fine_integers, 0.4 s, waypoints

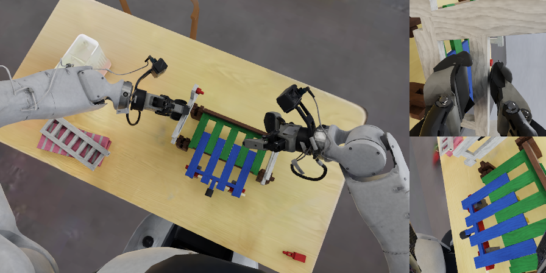R 417 3 237, -7 89 -44, 76 -24 -60, 119. L 421 195 159, 25 -92 -32, -9 -35 93, 16. Camera 204 42 920, 22 9 -97, 39 -92 0
41695,323,23697,-18547,-9064,-4771,11947,42093,19536,15923,19025,813,3013,1634

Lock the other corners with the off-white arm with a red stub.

41586,9714,24028,-18454,-16343,-6204,12020,42008,18269,14024,18263,1696,2574,0
